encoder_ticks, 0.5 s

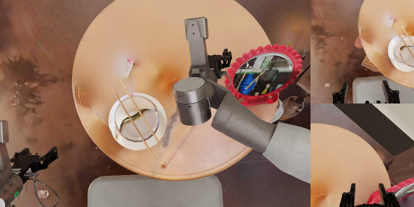R joints 38 28 -72 -90 82 27 -79, 493 -171 217, 64 -31 -70, -10 -94 33, 47. L joints 48 82 13 -129 -86 0 29, 260 278 202, 54 -20 -82, -2 -97 23, 69. Camera 147 -3 1199, 22 -1 -98, -4 -100 0
2477,2364,1226,1026,2982,2354,1144,47,2595,2979,2195,580,1073,2046,2382,69

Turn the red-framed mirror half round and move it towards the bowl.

2218,2162,1650,1056,2545,2523,1141,61,2595,2979,2195,580,1073,2046,2382,69
